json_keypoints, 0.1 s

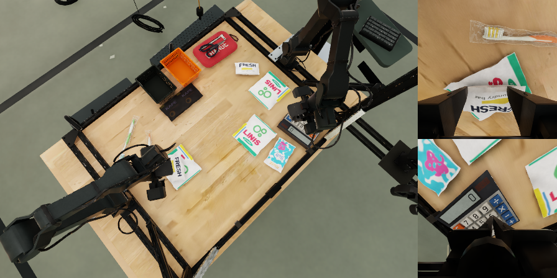R -223 -285 60, 0 -2 -100, 86 -51 1, 0. L -17 280 62, -6 -23 -97, 86 -50 6, 52. Camera -198 199 888, 18 -17 -97, -67 -74 0
{"right": {"points": [-223.1, -283.0, 180.4, -231.6, -279.7, 60.3, -214.5, -289.9, 60.5]}, "left": {"points": [-9.1, 308.4, 178.1, 14.5, 262.4, 64.0, -47.9, 298.6, 59.4]}}

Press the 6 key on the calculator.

{"right": {"points": [-228.5, -289.2, 163.9, -237.6, -285.9, 43.9, -220.2, -295.7, 44.0]}, "left": {"points": [-9.0, 308.6, 177.9, 14.7, 262.8, 63.7, -47.6, 298.7, 59.1]}}
